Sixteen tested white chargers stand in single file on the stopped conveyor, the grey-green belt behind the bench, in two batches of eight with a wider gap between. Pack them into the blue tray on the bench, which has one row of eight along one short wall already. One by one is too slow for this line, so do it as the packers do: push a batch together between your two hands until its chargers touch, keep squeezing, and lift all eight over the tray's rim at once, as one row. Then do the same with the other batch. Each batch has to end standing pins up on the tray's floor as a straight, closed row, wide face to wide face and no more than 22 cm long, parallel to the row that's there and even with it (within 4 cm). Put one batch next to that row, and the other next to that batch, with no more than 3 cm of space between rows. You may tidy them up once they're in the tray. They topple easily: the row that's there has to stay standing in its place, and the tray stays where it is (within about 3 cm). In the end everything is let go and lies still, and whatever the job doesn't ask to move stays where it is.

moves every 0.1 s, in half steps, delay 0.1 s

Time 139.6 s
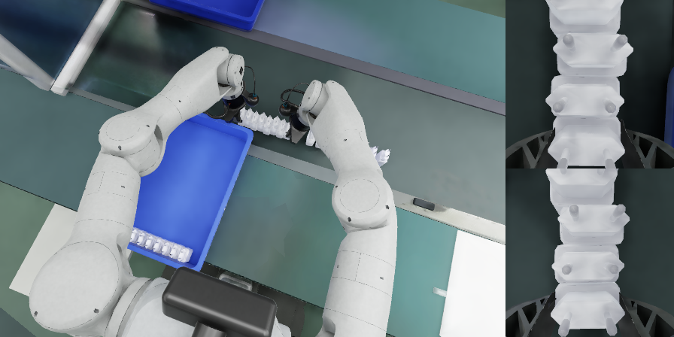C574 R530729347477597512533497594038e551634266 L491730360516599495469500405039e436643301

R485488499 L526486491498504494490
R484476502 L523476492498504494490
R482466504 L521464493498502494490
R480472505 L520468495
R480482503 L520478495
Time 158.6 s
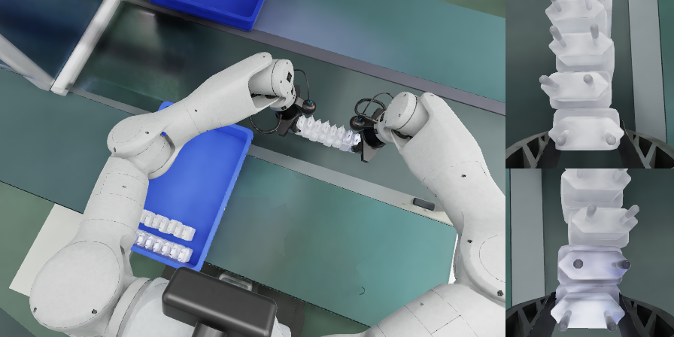C574 R571703325486598516535490593038e587609241 L534703338542591496469511406038e438645300

R351490469498494507490 L385492456495504498490
R350490466499494504490e498514507 L382492453495504498490e382510467
R348490464499494504490e494522513 L381494451496504499490e384504458
R347492463499494509490 L379496451496504499490
R349492462496494508490 L381496451493504498490
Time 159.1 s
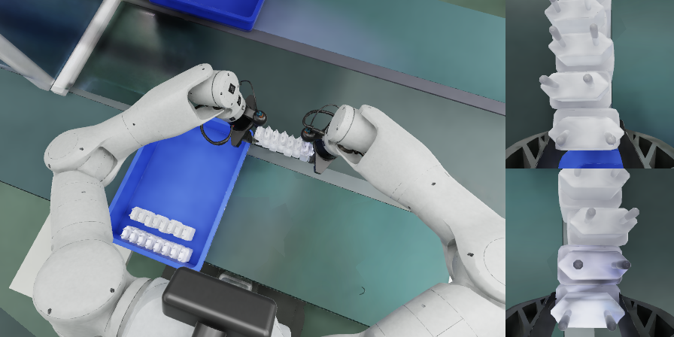C574 R536703315486598514536492593038e585611243 L499702329541591494468508406038e404645291

R349490462496494508490 L379496451493504498490
R349492462498494507490 L378496449496502499490
R349492462498494507490 L380496449496502499490
R350492459498494507490 L380496449494504500490
R351490461498494507490 L381496451494504500490
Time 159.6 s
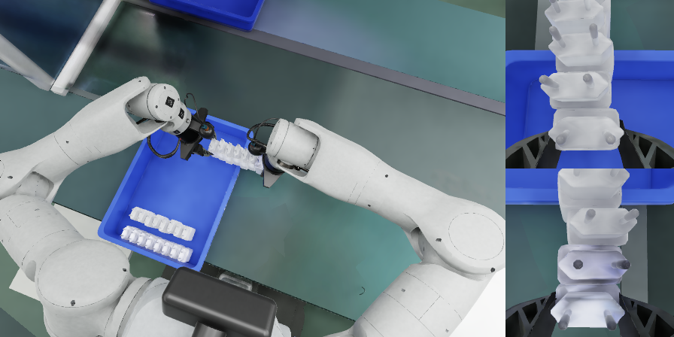C574 R506703306484598511537496593038e577615253 L469702320540591491468505405038e382636276

R357492461498492505490 L385498449495504498490
R358496463499494504490 L387500449495502498490
R365504459499496504490e408496547 L392510445494502500490
R370510457498498505490e410506538 L399518442494502500490
R387522455498498507490 L415528439
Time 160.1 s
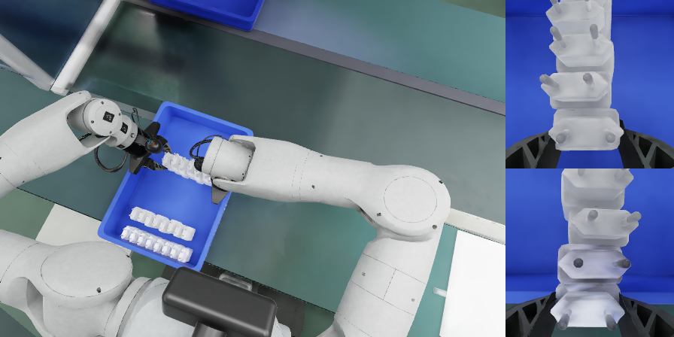C574 R474705295484598507535499594038e556612265 L437704309539591488466502406038e369615258

R400530450501498508490 L428536434e503428471
R422536447500500506490 L451542432495502498490e508442487
R438540443e441494512 L466546427493502498490
R456540452e450484507 L486546435494502496490
R470538464 L498544446496502495490
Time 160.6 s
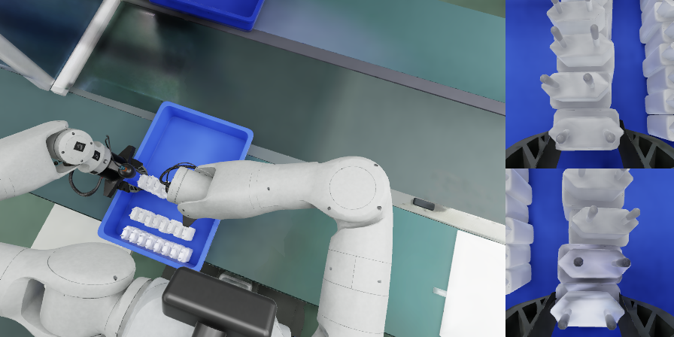C574 R457715281482598506535500594038e540617270 L419715296538592487467500406038e369601252

R479534476 L508538461498504494490
R480532479 L510534467498504494490
R485522493 L512526481
R487516498e485500501 L512518487
R491510505e488494502 L511512494499502496490
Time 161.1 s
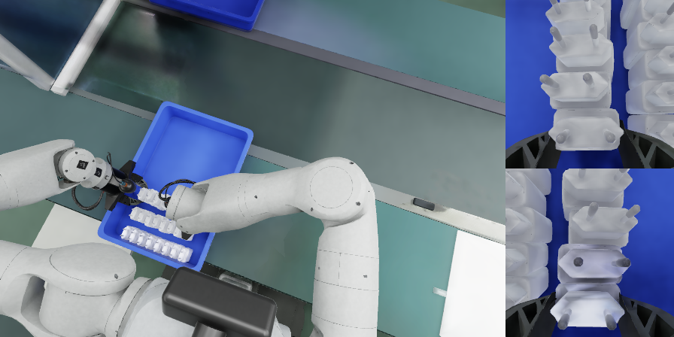C574 R454724275482598506534500594038e535620271 L417724289538591486466500406038e369602253

R496506506 L509510497
R494506506 L508510497
R493508505 L508512497
R493508505 L508512497
R491506503 L508510497500500500490
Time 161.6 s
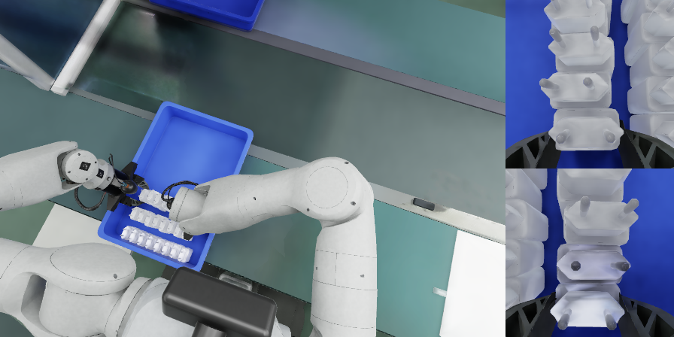C574 R455727275482598507534500594038e534620271 L417727289539591486465500406038e369605254

R494504502500502500490 L504506499
R498506501 L504504499
R498504501 L504502499
R498504501 L504502499
R498504501 L504502499
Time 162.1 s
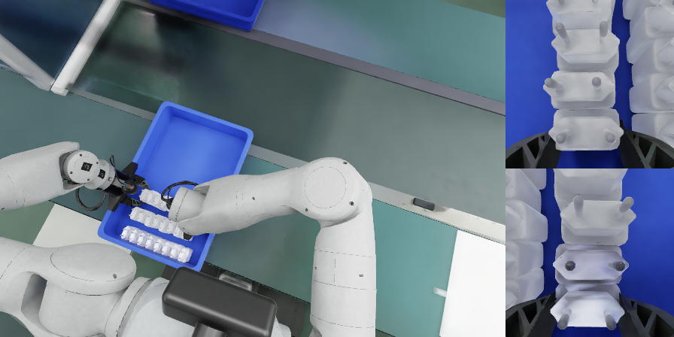C574 R455727275482598507534500594038e534620271 L417728289538591486466500406038e369606255

R498504501 L504502499
R498504501 L504502499
R498504501 L504502499
R498504501 L504502499
R498504501 L504502499
R498504501 L504502499
R498504501 L504502499
R498504501 L504502499
R498504501 L504502499
R498504501 L504502499
R498504501500502500514 L504502499500500500514
R498504501500502500509 L504502499500500500509
R498502501498500501505 L502500499499500498505
hold
L496500501
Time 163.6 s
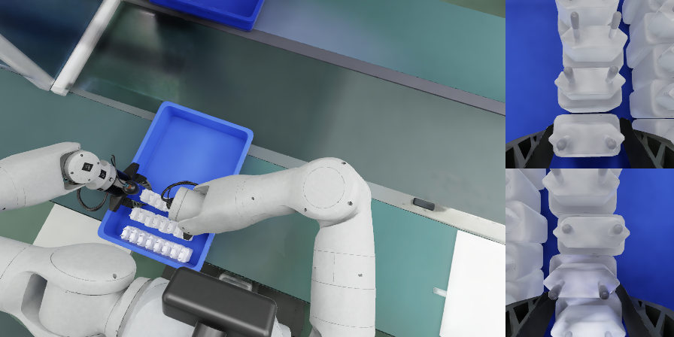C574 R455728275482598507534500594047e534620271 L418728289539591486465500406047e369606255

hold
R500482500 L499482498
R500464500 L499464498
R497424503503500501505 L499426503503502501506
R499396503503500501505 L500396506503502501506
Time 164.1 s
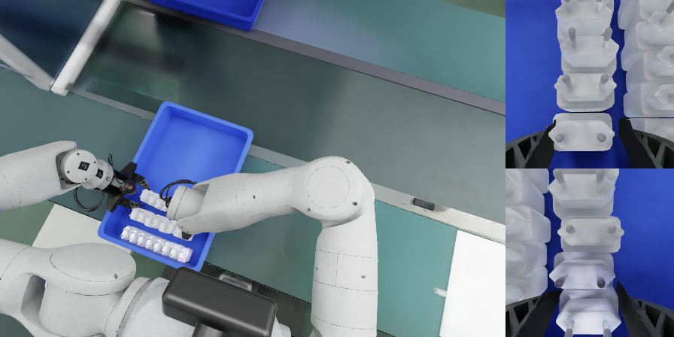C574 R455721275483598506535501594049e535615271 L418721288539591485466499406049e370600252

R497386503503498501515 L499386509503500501515
R498392505503498501513 L496392508503500501512
R495426504503500501507 L498426505504500499507e520446472
R498458505e491442486 L498460507e514466486
R500484500e488458489 L496486499
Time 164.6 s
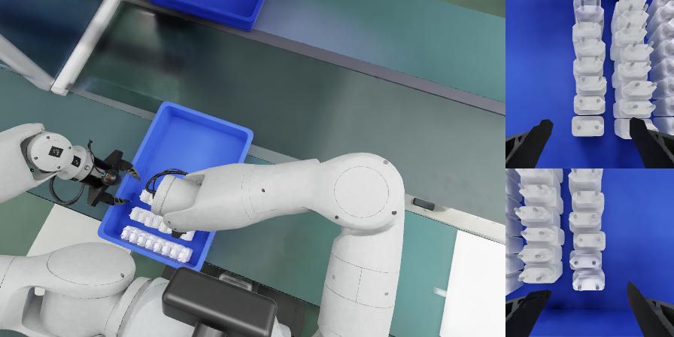C574 R454699275481598506535501593064e538602268 L418699289539591486466500406064e373586244

R503494503 L500494500
hold
hold
hold
hold
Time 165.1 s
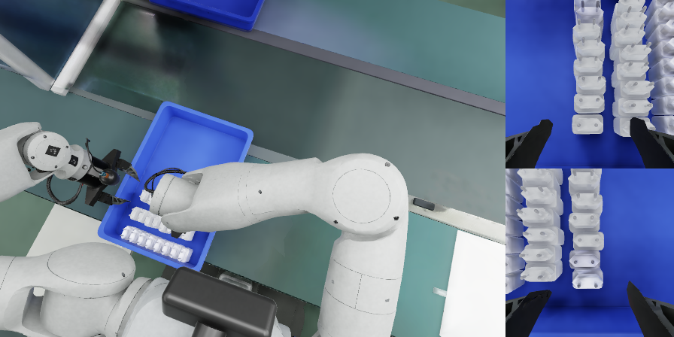C574 R455699276482598507535499594064e537598267 L418699289539591486466500406064e374585243

hold
hold
hold
hold
hold
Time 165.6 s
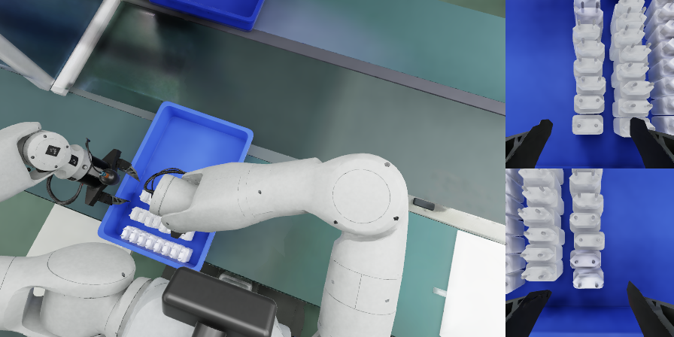C574 R455699276482598507535500594064e537598267 L418699289539591486466500406064e374585243

hold
hold
hold
hold
hold
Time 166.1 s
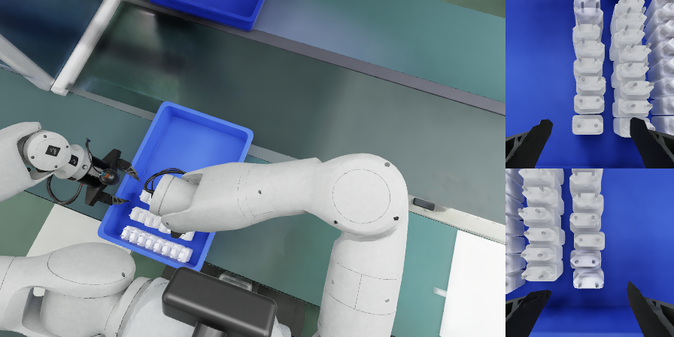C574 R455699275482598507535500594064e537598267 L418699289539591486466500406064e374585243

done
